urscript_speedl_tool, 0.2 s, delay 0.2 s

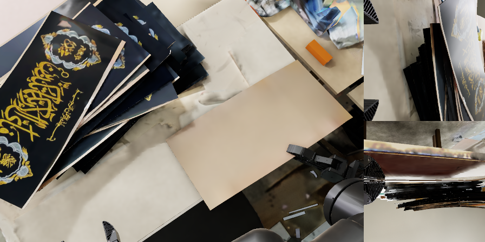R 333 964 161, -87 15 46, -9 -99 15, 3. L -257 883 -65, -37 57 74, 90 2 44, 105. Camera 1021, 0 97 25, 100 0 0

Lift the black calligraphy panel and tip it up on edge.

speedl(in_tool([0.001, 0.059, 0.007, 0.15, -0.01, 0.10]), a=5) # right
rq_move(255) # right
speedl(in_tool([0.000, 0.000, 0.000, 0.00, 0.00, 0.00]), a=5) # left
rq_move(0) # left
